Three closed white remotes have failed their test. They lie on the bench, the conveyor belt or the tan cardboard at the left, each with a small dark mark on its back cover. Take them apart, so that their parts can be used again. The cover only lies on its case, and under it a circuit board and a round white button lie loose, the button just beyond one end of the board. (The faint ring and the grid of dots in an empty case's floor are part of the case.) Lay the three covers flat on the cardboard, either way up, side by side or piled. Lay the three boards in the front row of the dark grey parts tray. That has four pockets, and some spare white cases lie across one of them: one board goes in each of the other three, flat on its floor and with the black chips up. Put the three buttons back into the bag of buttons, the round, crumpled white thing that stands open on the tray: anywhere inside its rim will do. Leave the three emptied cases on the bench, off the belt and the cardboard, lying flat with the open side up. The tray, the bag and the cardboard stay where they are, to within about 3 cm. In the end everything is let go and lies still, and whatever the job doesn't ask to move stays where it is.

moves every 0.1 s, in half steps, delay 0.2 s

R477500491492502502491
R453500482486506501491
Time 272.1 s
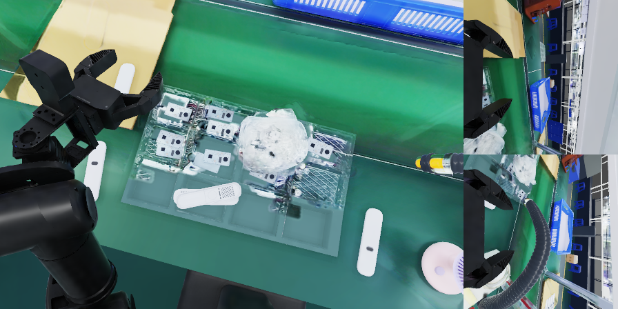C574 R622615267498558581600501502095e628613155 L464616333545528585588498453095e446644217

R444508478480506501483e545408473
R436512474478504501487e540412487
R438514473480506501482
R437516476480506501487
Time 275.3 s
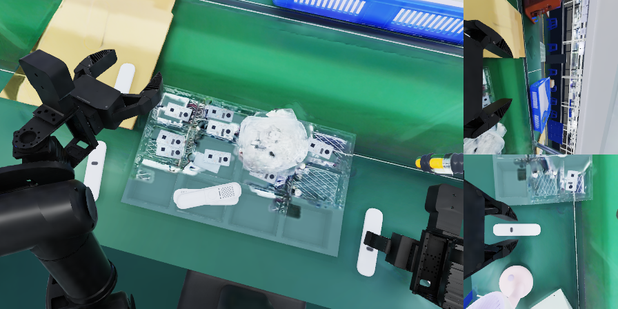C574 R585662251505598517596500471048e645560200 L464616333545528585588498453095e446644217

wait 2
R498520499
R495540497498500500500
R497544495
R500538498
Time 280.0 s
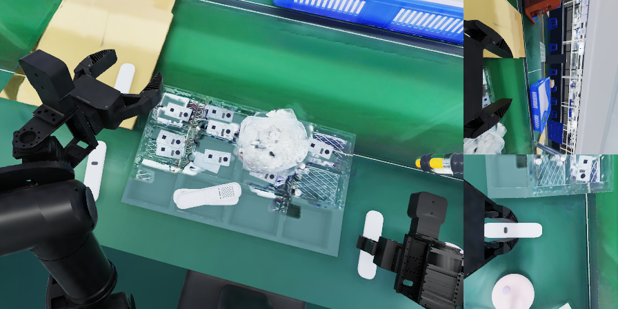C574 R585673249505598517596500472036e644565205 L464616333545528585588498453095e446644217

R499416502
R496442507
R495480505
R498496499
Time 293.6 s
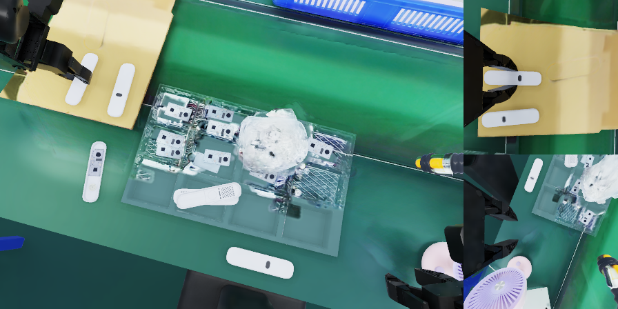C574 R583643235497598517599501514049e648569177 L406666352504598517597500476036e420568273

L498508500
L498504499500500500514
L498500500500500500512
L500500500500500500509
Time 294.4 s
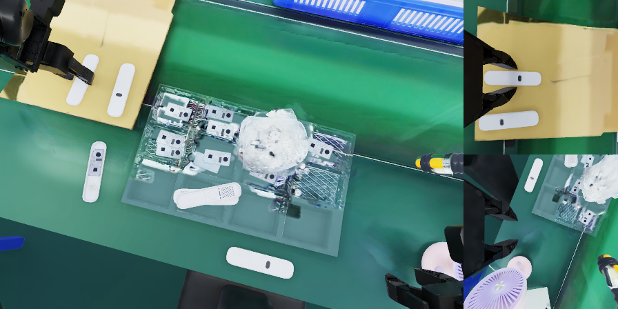C574 R583643235497598517599501514049e648569177 L406668353504598517597500476046e422570274

L508478498
L515458494500498500500
L537456491501494498500
L558466486501494498500
L568474484500496498500
L568478484
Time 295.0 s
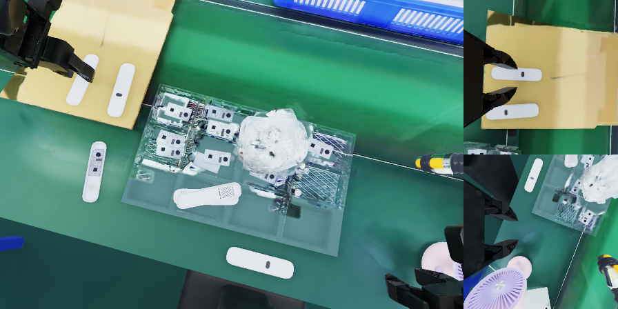C574 R583643235497598517599501514049e648569177 L410662351503599517598501479047e419565272

L541488490500498498500
L533492490
L534492488500496500500
L540490488
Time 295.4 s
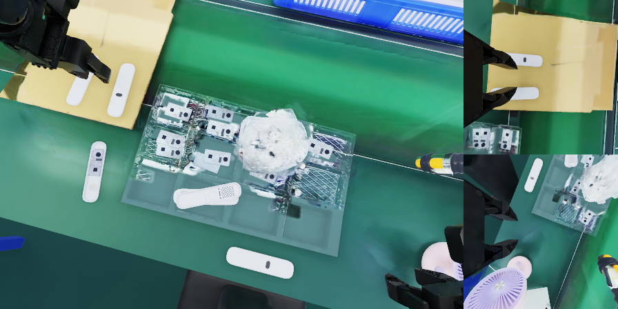C574 R583643235497598517599501514049e648569177 L421659348503599517598500481047e416562270

L527492494
L519500495501498498500
L517504494
L517504494
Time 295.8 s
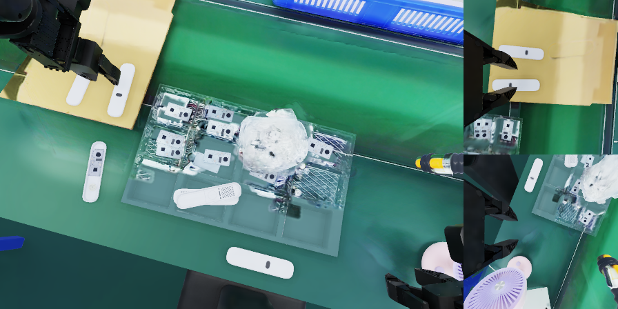C574 R583643235497598517599501514049e648569177 L428658346503599517598500482047e415562269

L515504494500498500500
L513504495
L513506495
L514504497
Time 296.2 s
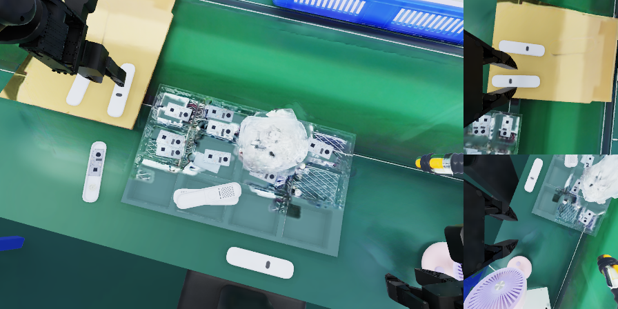C574 R583643235497598517599501514049e648569177 L431658345502598517599500484047e414562268

L510504498
L506502499
hold
hold
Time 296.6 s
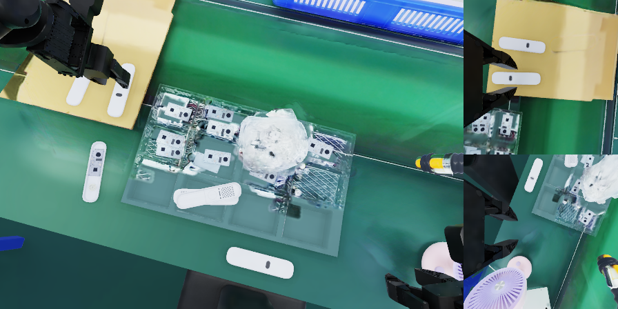C574 R583643235497598517599501514049e648569177 L433659345502598517599500484047e414563268

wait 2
L500524500
L500548500
L499550496
L497538497
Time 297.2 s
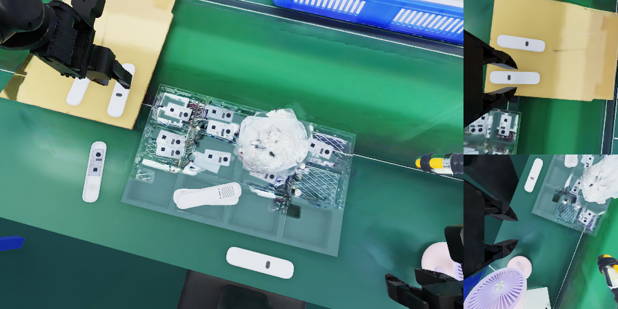C574 R583643235497598517599501514049e648569177 L433662345503598518599500484047e414563268

L498518500498500500493
L498506500498500500493
L499500502500502502486
L498500499500502502486
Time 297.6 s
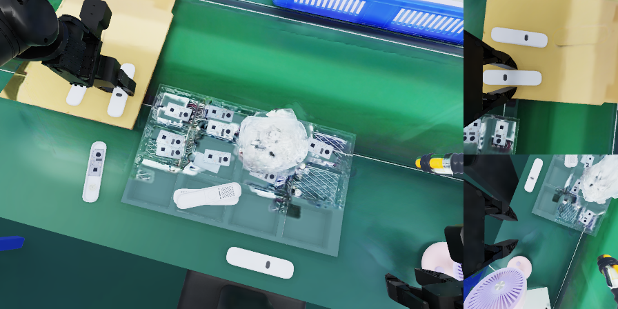C574 R583643235497598517599501514049e648569177 L433668345503599517599500484044e415566269

L500500498500500500486
L500500500500500500488
L498500500500500500493
L498500500500500500493
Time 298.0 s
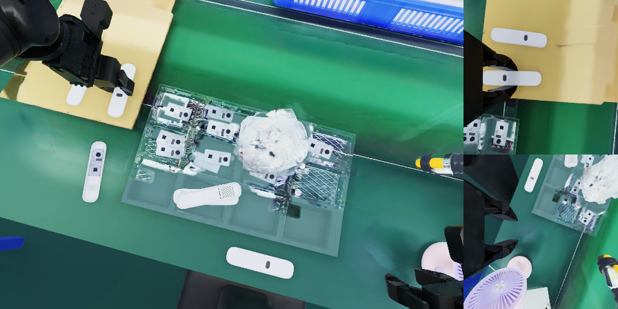C574 R583643235497598517599501514049e648569177 L433668345503599517599500483036e415566270

L498488500500500500493
L498476500
L500442502
L504416501
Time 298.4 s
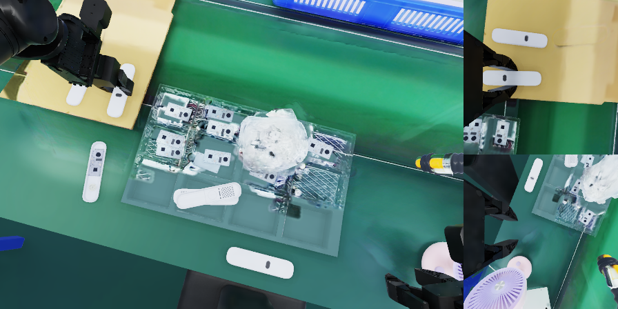C574 R583643235497598517599501514049e648569177 L433667344502599517599500483036e415565269

L506440507
L506478507
hold
hold
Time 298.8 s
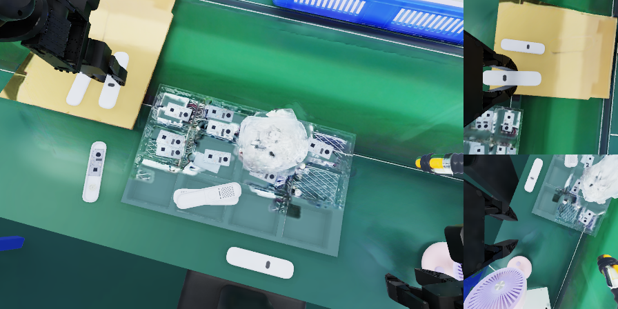C574 R583643235497598517599501514049e648569177 L433656345503598517599500484036e413561267

hold
L487502480
L472506461
L463510449
L465508447500498500490
L465508447
